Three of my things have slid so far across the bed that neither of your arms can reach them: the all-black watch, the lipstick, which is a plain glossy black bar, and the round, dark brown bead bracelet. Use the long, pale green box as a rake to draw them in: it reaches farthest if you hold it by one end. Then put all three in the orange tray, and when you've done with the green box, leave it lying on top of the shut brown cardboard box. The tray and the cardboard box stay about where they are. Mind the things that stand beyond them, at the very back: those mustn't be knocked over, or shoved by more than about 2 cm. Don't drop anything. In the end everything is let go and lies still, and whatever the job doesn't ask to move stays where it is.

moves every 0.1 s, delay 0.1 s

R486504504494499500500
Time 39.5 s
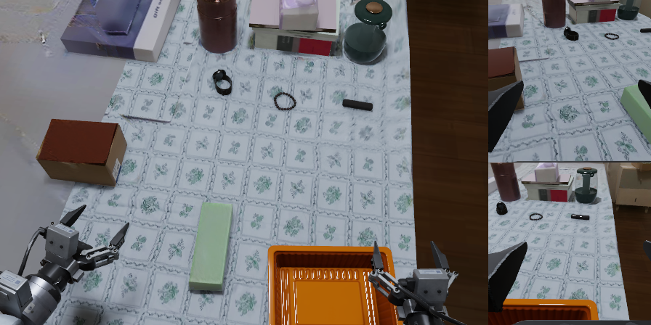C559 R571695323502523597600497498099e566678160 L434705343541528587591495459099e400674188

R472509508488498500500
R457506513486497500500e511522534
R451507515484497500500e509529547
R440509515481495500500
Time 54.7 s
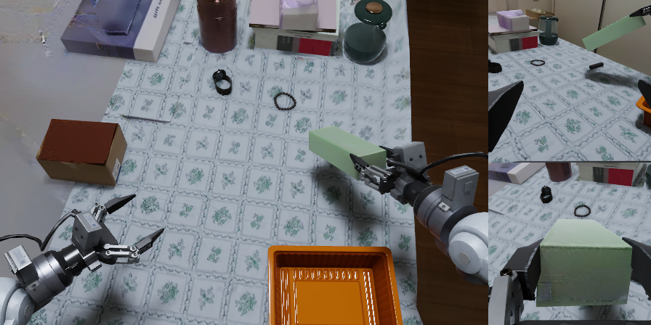C559 R560695368458540581591515539068e635633236 L458699341581509558559489420099e391677207

R489499470510480508490 L535494502505521492500
R490498471511480508490e499511492 L534494502505521493500
R489499470510480509490e496516497 L535493502505522493500
R490497473510480509490 L534493504505521492500
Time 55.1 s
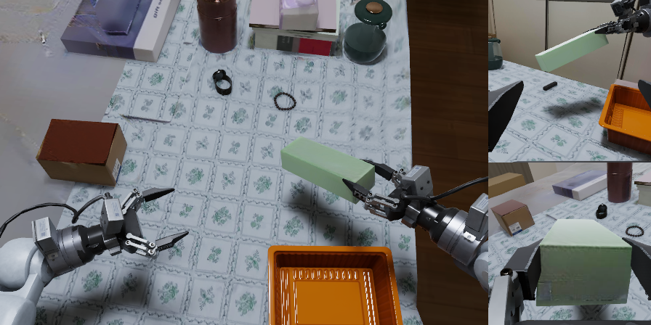C559 R552693355429520568571516569068e635635231 L474695339596495528528491404099e392683228

R488495474511480509490 L535494503504521492500
R489495475511480509490 L532495503504519494500e514502557
R489496474511480509490 L528494504504517494500e512496553
R490497477510482508490 L522497503503514496500
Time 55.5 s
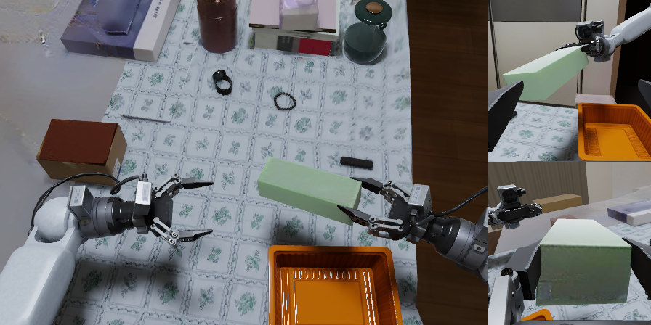C559 R544689341408496539539508592067e631644237 L490691338598482494493497400099e400685253

R491497480509484508490e482529515 L521498503502512496500
R492497483508486507490e482528512 L511499502501507498500
R494497487507489506490 L502504502e488485514
R499498495503495503490 L498503501e491492504
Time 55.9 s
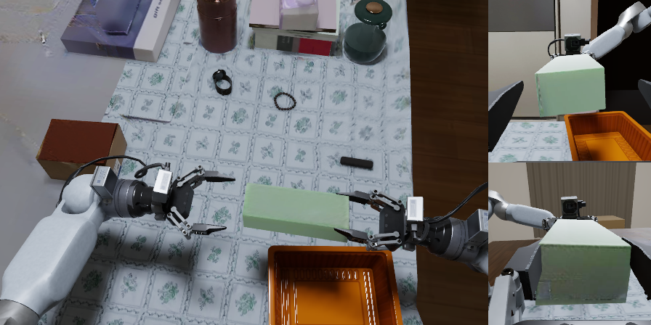C559 R539687333403484516516498599066e625652243 L495690339596479483482499402099e401682266

L500501500
R502499502
hold
hold
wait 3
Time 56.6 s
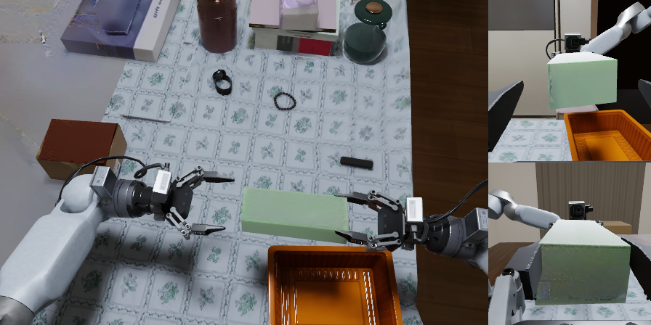C559 R539687333403483515516498599066e624654245 L495690339596479483482499402099e400680267

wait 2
L508501499
L516501498
L521500496
L519500496e498497505
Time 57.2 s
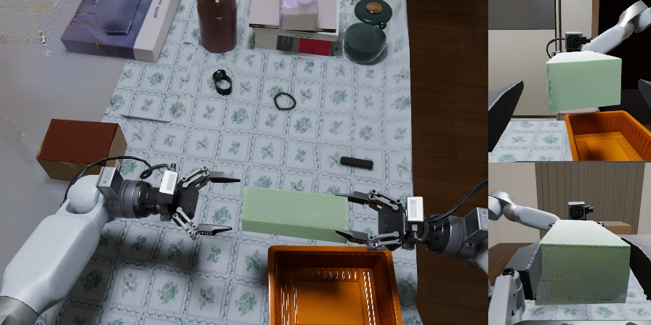C559 R539687333403483516516499599066e624654245 L499690339596479483483499402099e400681267

L515500497e496494506
L512500498
L507498499
L506499499
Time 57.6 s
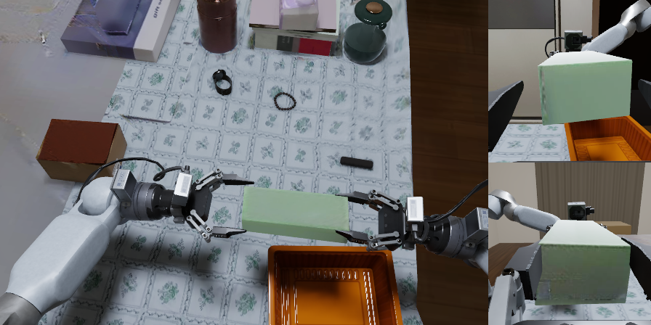C559 R539687333403483516516499599066e624654245 L505690338596479483482499402099e400680268

L506500499e496495505
L508500498e496494506
L507500499
L508499499
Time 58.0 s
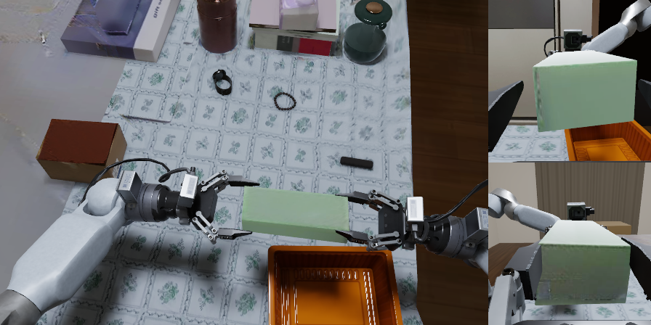C559 R539687333403483516516499599066e624654245 L507691337596480483482499402099e399679269

L506499499
L504499499500500499460
L501499500500500499460e497496503
L501500500500500500460e497496503
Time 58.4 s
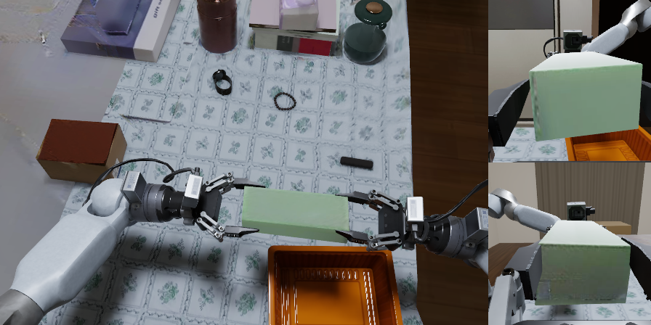C559 R539687333403483516516499599066e624654245 L509690337596479483482499402079e400679270

L500501501500500501460
L499500501500500500460
L500500501500500500460
L500500501500500500460
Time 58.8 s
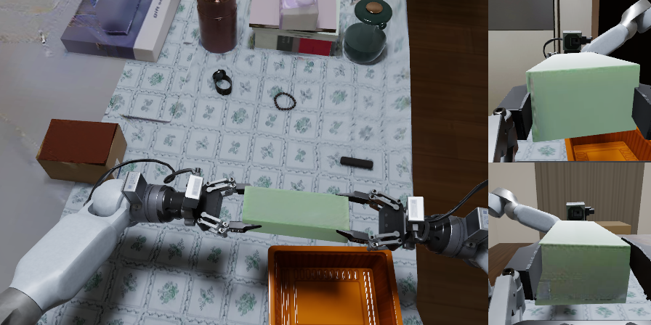C559 R540687333403483516516499599066e624654245 L510690336596479483482499402068e399678271

hold
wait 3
R500501499500500500532
R500501499500500500532
R500500499500500500528
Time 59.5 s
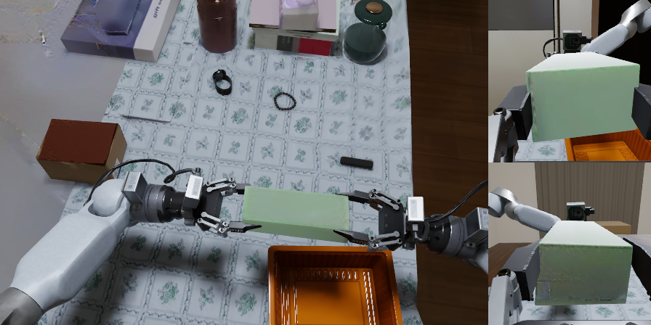C559 R539687333403483516516498599079e624654245 L509691337596479483482499402067e399678271

R500500500500500500510
hold
hold
hold
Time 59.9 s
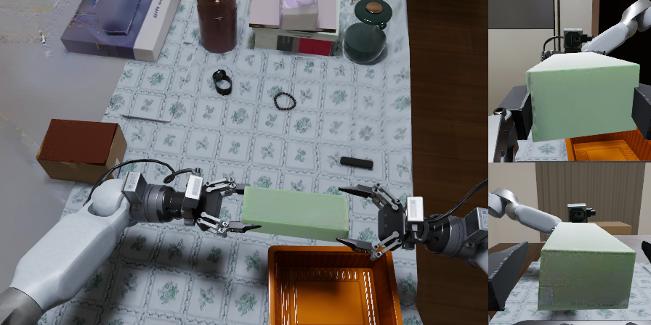C559 R539687333403483515516498599097e624653244 L509691337596479483482499402067e399678270

hold
R515504499 L492502503500499501490
R529506497499501500500 L484504506500498501490
R536509502497507498500 L486508521497492505490
R536511504496510496500 L492512534495486509490
R528509507493514494500e515490468 L500512541494482511490
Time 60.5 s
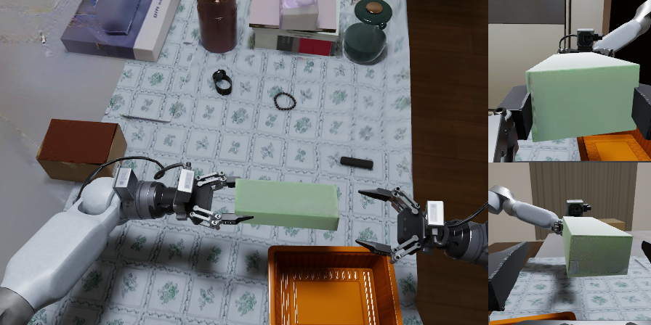C559 R552690333404486523523501597097e627651239 L505693346599486495494495400067e396676270

R519507511491518494500e517486462 L506511545493480512490
R512503511491520494500 L508510544493480512490
R507504511490521493500 L508509543494481512490
R505504510490520493500 L509509544494481512490
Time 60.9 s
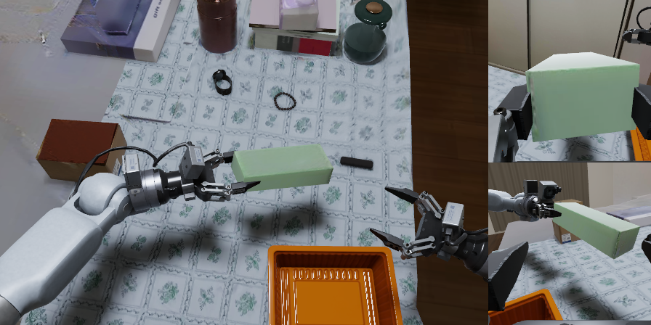C559 R561693340415501553553510584097e633643226 L507699367596506527528486405067e394674269

R503505508489520493500 L509507546494480512490
R504504510489521493500 L510507546494480513490
R503504509490520493500 L510506546494480513490
R502504509490520493500 L510505547494480512490e533513520
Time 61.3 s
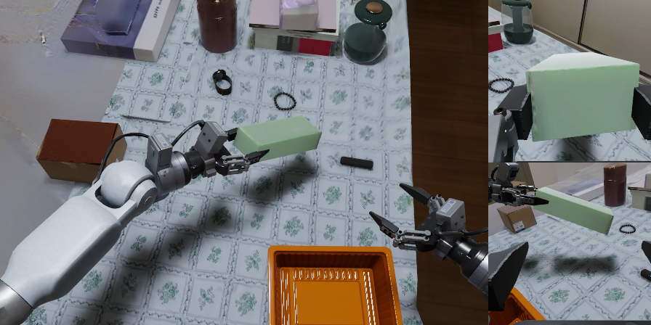C559 R566695345435517574576514563097e637634218 L510703385582525551555485418067e398674273

R503505509489520493500 L509507547494480512490e541513524
R503504510490520493500 L507507549494480512490
R504502512491521493500e497511503 L505508551494479513490
R503501513490521493500e494521510 L507509550495482511490
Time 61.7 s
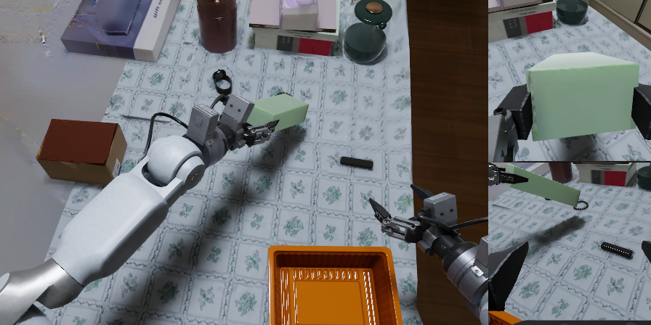C559 R572699351470539587595511529097e637633217 L514707408553547571582493444067e418678285

R501501513490520494500 L510511549496486509490
R502500514491519494500 L509514550497491506490
R503501514492519493500 L512515548498496503490e537469536
R503500512494516494500 L509518544499498502490e532467532
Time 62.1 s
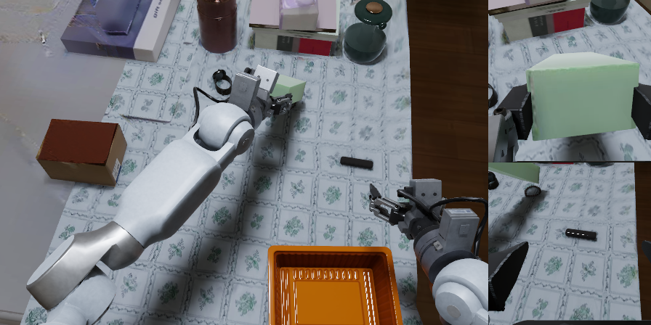C559 R575702355498552585600504500097e634642224 L522710424541552575589496454067e437674297

R501500510494513496500 L505519540500498503490
R502500506497507498500 L500524524499498502490
R499498504 L495528511
R502500500 L490522500495499504490
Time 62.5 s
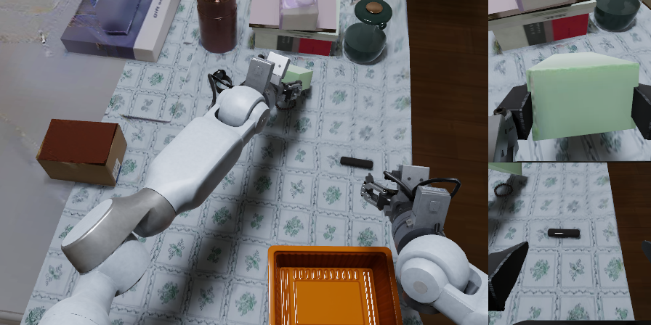C559 R575701358513557581599499486097e629650234 L527716437540553575589496455067e450664305

L491513493492500505490
L492499487494500504490
L488499478494500504490e473501499
L487500470496500502490e462507493
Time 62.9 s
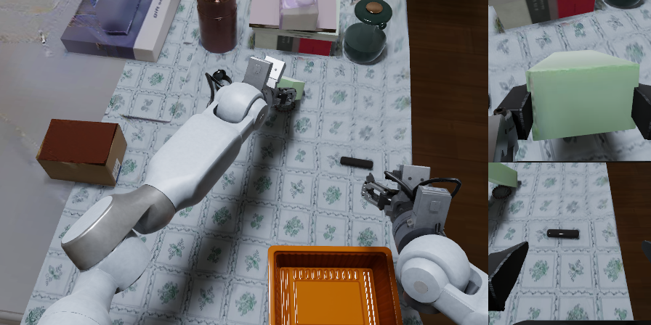C559 R576701358513557581599499485097e629650234 L522720433536562570590497456067e448663306

L487500466
L490502462
L490501460
L489501460e462507483
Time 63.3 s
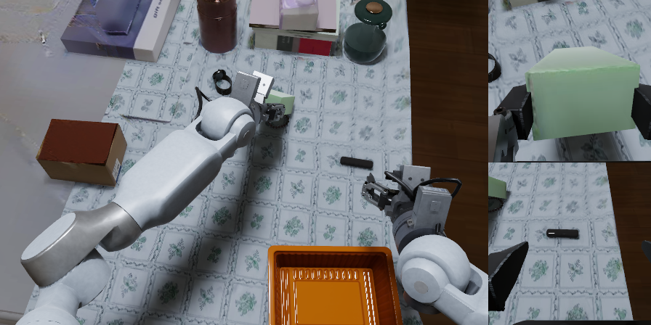C559 R576701358513557581599498485097e629650234 L515720420534564568590498457067e432668301

L488500461e461502485
L488500462
L489500461
L488499462
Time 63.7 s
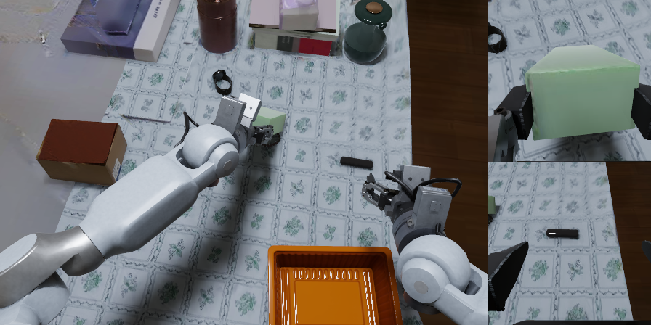C559 R576701358513557581599498485097e629650234 L508720405535564568590498457067e417670294

L487498464e468493486
L493486476e474484498
L498474489
L504466502
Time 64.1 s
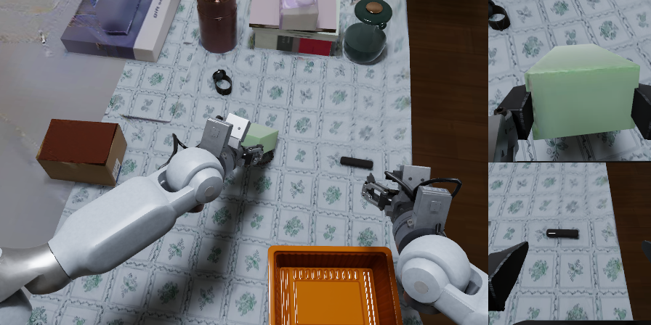C559 R576701358513557581599498485097e629650234 L503718393535565567590497456067e407668289

L504467507
L501480507e497484512
L500492503e496487508
L497501501
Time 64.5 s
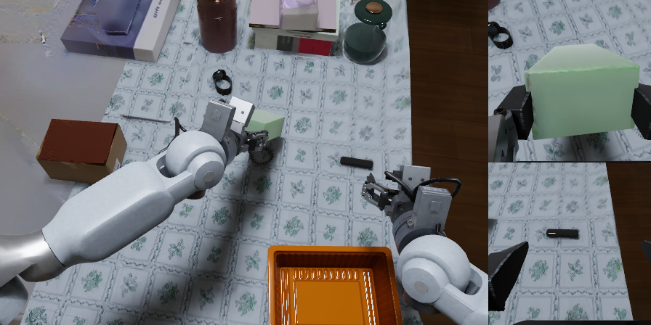C559 R576701358513557581599498485097e629650234 L505707395536564568590496456067e406664292

L498501500
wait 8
L489498516501496500490
L478495531502492500490
L465490547503488499490e502485513
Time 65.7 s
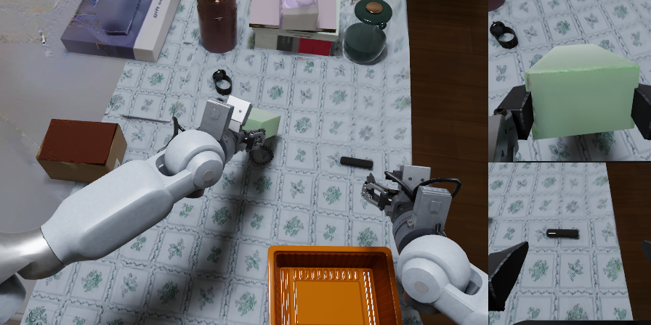C559 R576701358513557581599498485097e629650234 L502708398533564570591498459067e406662294

L460487554504487499490e503482515
L457489557504487500490
L460493555504487499490
L475498554502490499490
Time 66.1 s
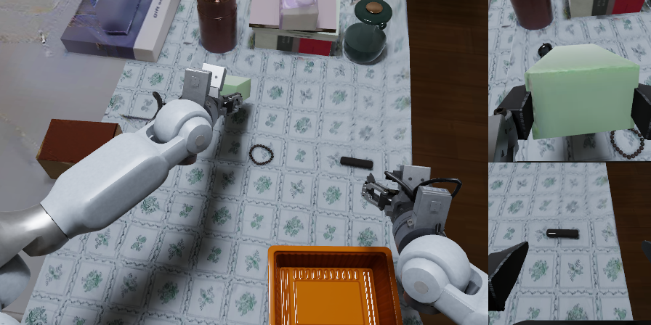C559 R576701358513557581599498485097e629650234 L488703420521559578597498475067e410658299

L486502554501494500490
L496505554501497500490
L497510553
L495515542
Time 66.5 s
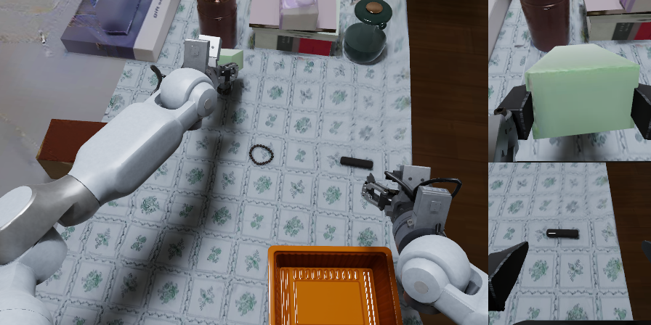C559 R576701358513557581599498485097e629650234 L487705444518557580598497480067e425654308

L492518532
L490524518
L491526507
L493520498495499501490
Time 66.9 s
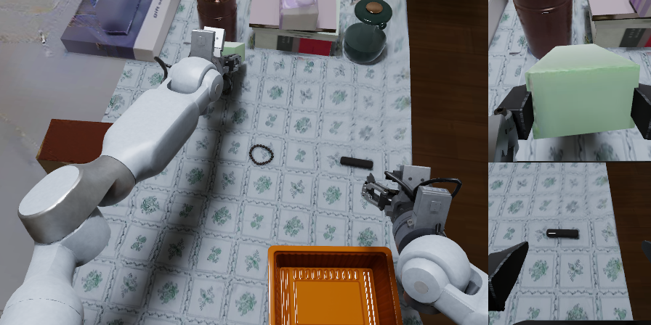C559 R576701358513557581599498485097e629650234 L487711452517557581598497482067e437651312

L495514492492499502490
L497501486491500501490
L498495479490500501490
L497496472493500501490
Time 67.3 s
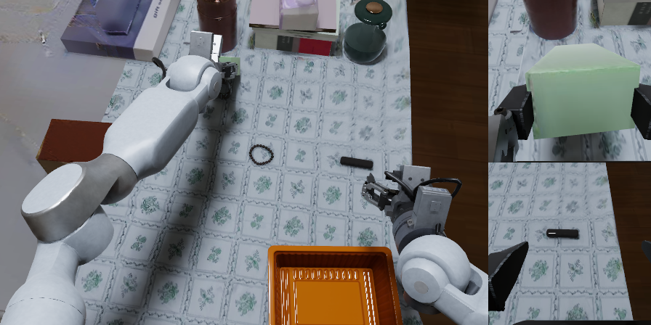C559 R576701358513557581599498485097e629650234 L483716446513568572599498484067e435650312

L501496468496501500490e465502491
L504501462497502499490e461504487
L503501460
L503502458
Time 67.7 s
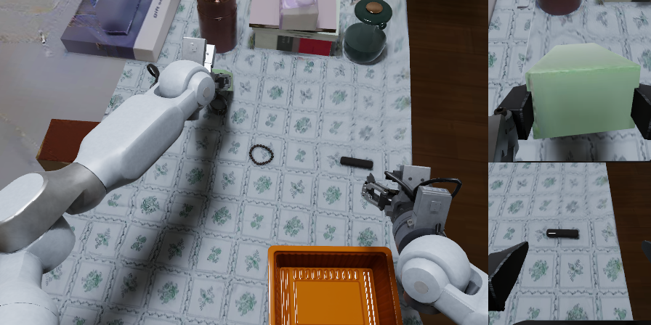C559 R576701358513557581599498485097e629650234 L480715432512571570599498484067e421652307

L504502457
L503501458
L503501458e470498484
L502496463e473492488
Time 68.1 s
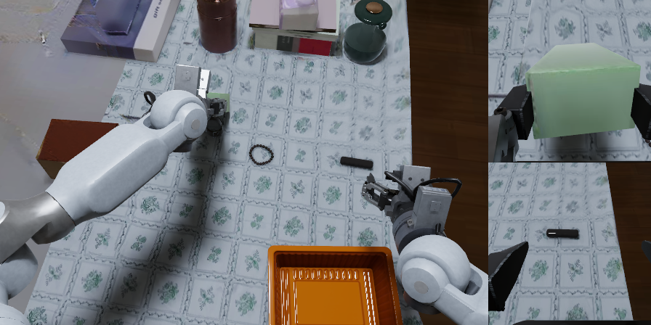C559 R576701358513557581599498485097e629650234 L478716416513571569599497484067e409655300

L502491468
L504475485
L505465497
L504458507e496477510
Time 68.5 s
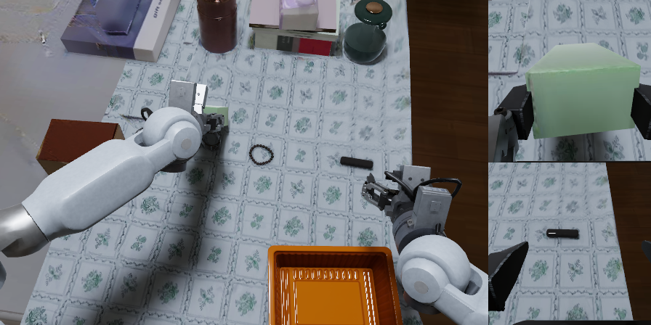C559 R576701358513557581599498485097e629650234 L478709407514572568598498483067e402651298

L502460509e497473511
L500478506
L500493502
hold
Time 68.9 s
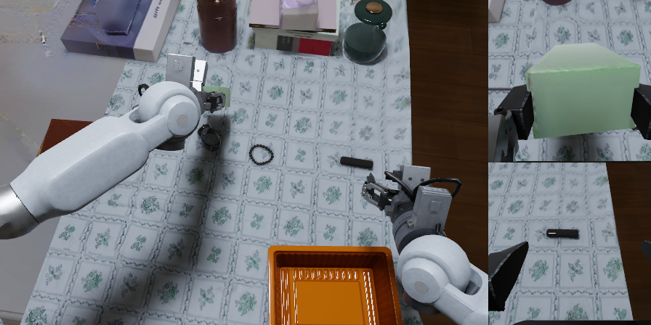C559 R576701358513557581599498485097e629650234 L479699410514571569598497483067e401645300

hold
hold
L487497497503494502490
L474493494506488503490
L464490489508484503490
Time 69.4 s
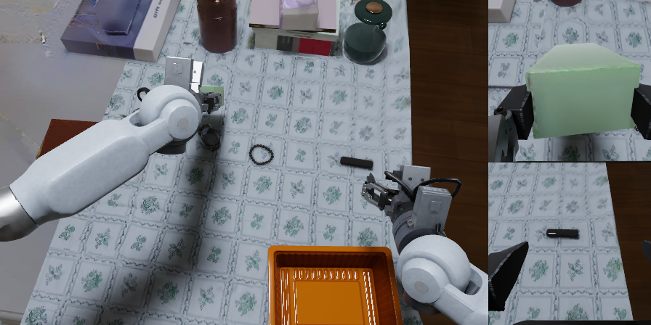C559 R576701358513557581599498485097e629650234 L474698409508569572599500489067e400646300

L458487488510481504490
L456489487511479505490
L457493486511479505490
L456498486511479505490
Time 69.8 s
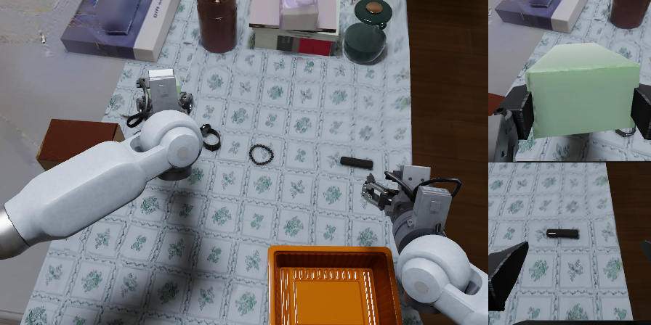C559 R576701358513557581599498485097e629650234 L455693405480556580598506520067e397649296

L455501487511479505490
L454504487510479505490
L452505487510478505490
L450510487510478505490e558605446
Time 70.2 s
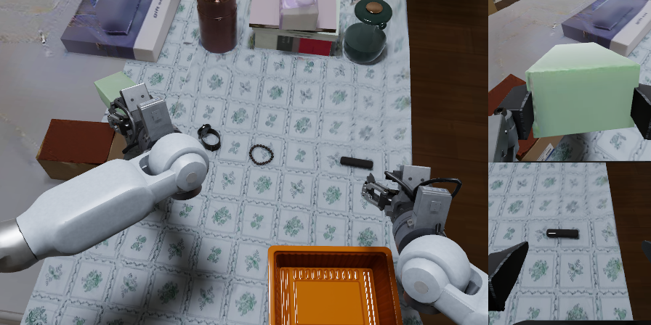C559 R576701358513557581599498485097e629650234 L437691402453539579587506549067e401658292

L436525478510472503490e561589448
L428540474507471504490e546552464
L448536482506478503490
L470527491504487502490
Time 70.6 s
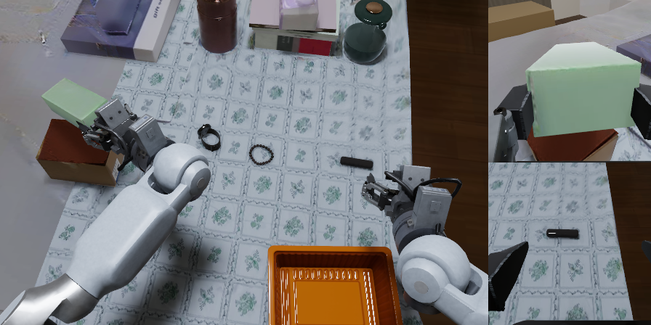C559 R576701358513557581599498485097e629650234 L414698396425523562564499577067e420686276

L481529494502492502490e522512492
L493529496501497502490e525515488
L501535495
L503531494
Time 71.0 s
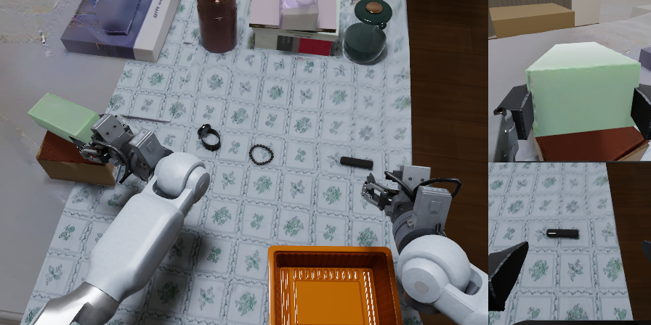C559 R576701358513557581599498485097e629650234 L410708394421520558559498581067e428690274

L506528495
L507530495e520509492
L507531495e521509491
L504526495497500498490
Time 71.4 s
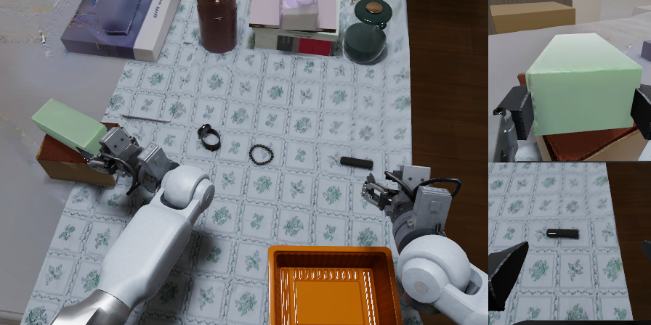C559 R576701358513557581599498485097e629650234 L412716393420518558558497581068e432692272

L502520496
L501513497
L500509497
L500507497
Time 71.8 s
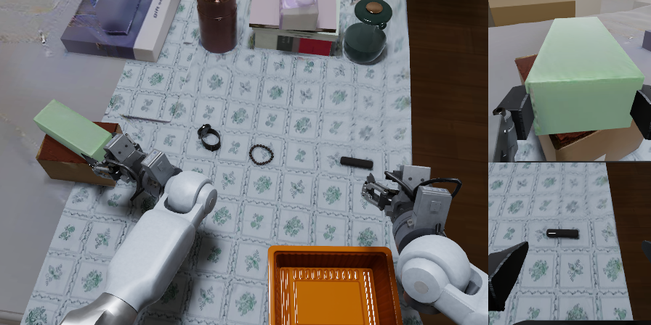C559 R576701358513557581599498485097e629650234 L413721393421520558558498581068e435693271

L500507497
L500507497
L500507497
L500505498
L500504498
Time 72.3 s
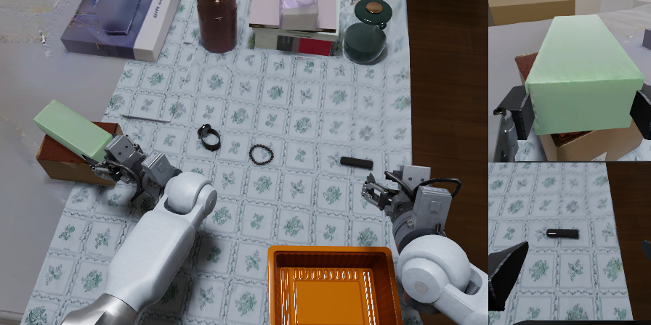C559 R576701358513557581599498485097e629650234 L413721392421520558559498581067e435693270

L500502499
L500502499
L500502499
L500502499
hold
L500502499500499500532
L500502499500499500532
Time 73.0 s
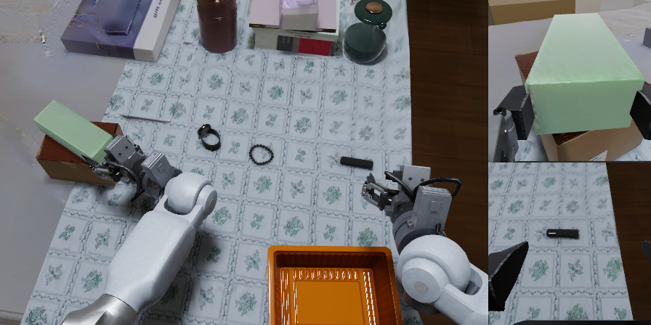C559 R576701358513557581599498485097e629650234 L413722392421521557558498581071e435693270

L500501500500500500527
L500496502501501501509
L500496502
L501495503
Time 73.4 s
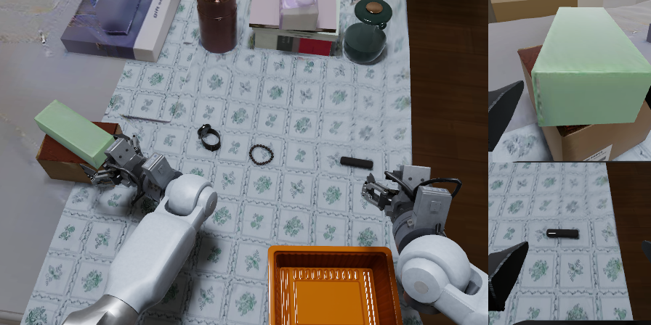C559 R576701358513557581599498485097e629650234 L412724391420521557558499582098e435693270

L501495503
L501495503
R499509507498500500500 L506485500
R498517514496501501500 L510476497
R497524521494501501500 L518468499500501499500
R498529525493501501500 L523466500499502498500e513504496
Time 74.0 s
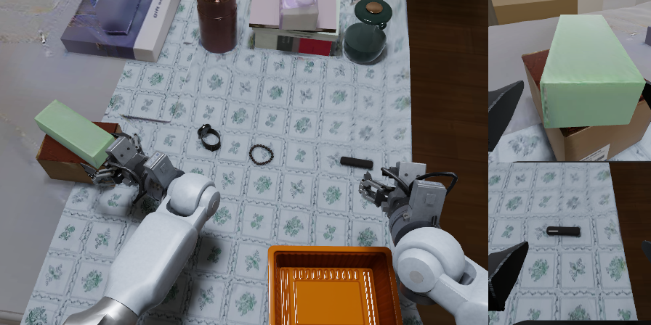C559 R575706362513561578599499485097e627653237 L415719390420522556558500582098e436694269

R499532528493502501500 L535468507497505495492e520503499
R499535529492502501500 L541473512495507492492
R498536529492502501500 L548477521493510490494
R500535529492502501500 L553481527491511488500
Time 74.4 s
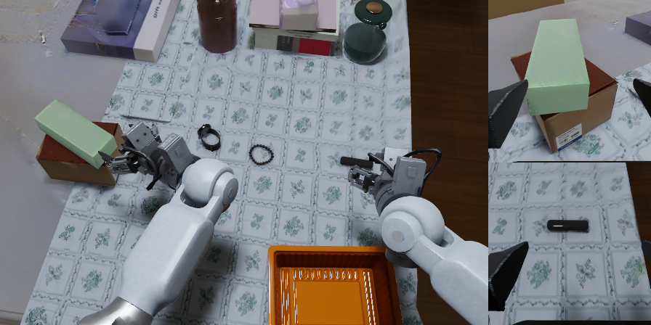C559 R574719373512569571599499484097e619658248 L429711391427534560564503577092e443694270

R500536529492502501500 L556487529490512488500
R501535530492502500500 L556490530490512488500
R500534527492502500500 L550502527490510489500
R500532526492502501500 L546511525491509490500
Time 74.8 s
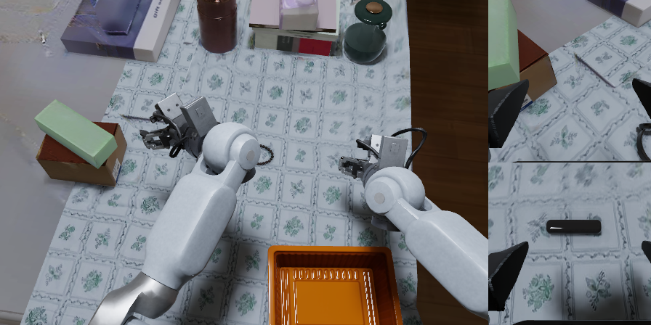C559 R572733384512577563598499482097e609661260 L453709401446556563577502564091e453689279

R501527522493502501500e478493529 L539527521491509492500e503483524
R503522518495502500500e481490526 L534535519492508493500e499483522
R505512511498501499500 L527540516493506495500
R503505503 L524542515494505496500
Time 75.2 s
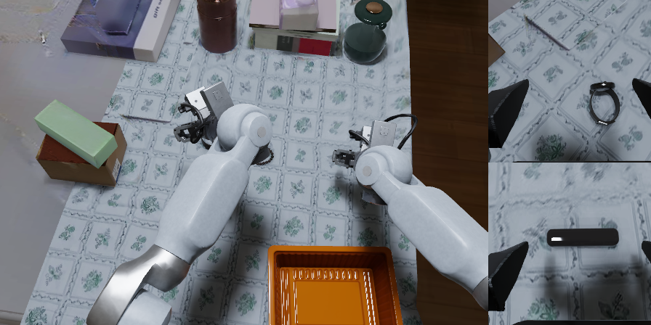C559 R572742392511582556598500481097e601660271 L471722409462571560584499554091e457683287

L521538512495505496500
Re502490506 L514531510496504498500
Re502490506 L507514507
R502499501 L499500505
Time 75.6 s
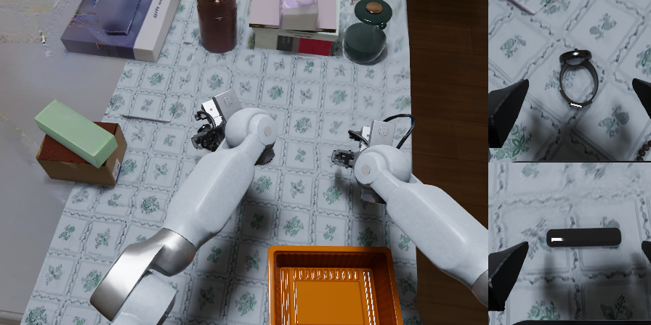C559 R572743393511582556598500480097e601658272 L479738412470577556588498548091e459678293

L499494505
L500493505
L500494504
L500494504
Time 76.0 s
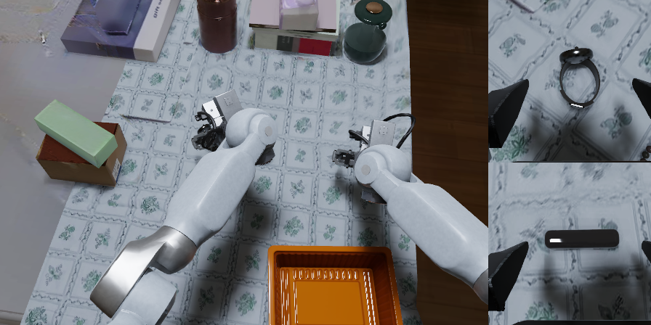C559 R572743393512582556598499480097e601657273 L479738412470577556588499548091e459677293

L500496503
L500496503
L500496503
L500496503
L500496503
L500497502
L500498501
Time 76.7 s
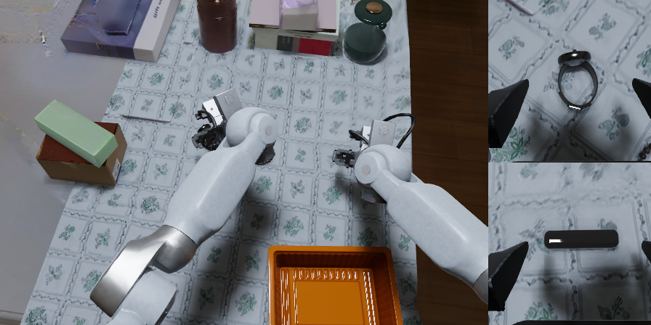C559 R572743393512582556598499480097e601657273 L479738413470577557588499548091e459677294

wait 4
L498508503
L497516505
L494522503500501500500
L494522502e493495506
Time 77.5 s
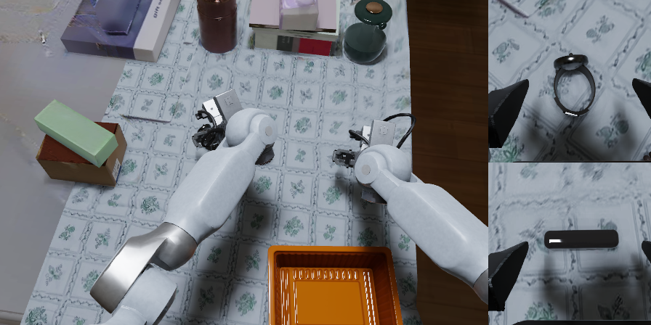C559 R572743393512582556598499480097e601657273 L479740415471576558588497547091e459676295

L495520501e494493507
L496514502
L498508501
L499508500
